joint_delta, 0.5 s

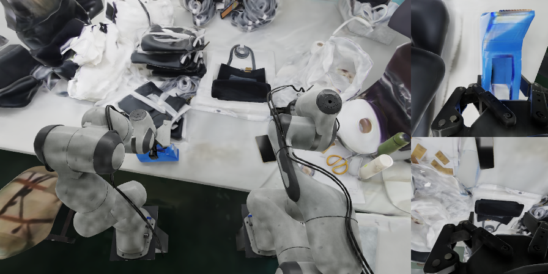R joints -5 -62 -6 -160 -2 126 -9, 351 -358 406, 47 0 -88, 0 100 0, 87. L joints 32 0 -45 -162 -7 162 -97, 350 223 57, -3 -5 -100, -100 0 3, 66. Camera -186 -25 1231, 47 -1 -88, -2 -100 0

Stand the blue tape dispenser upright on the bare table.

L480428494497452455537460
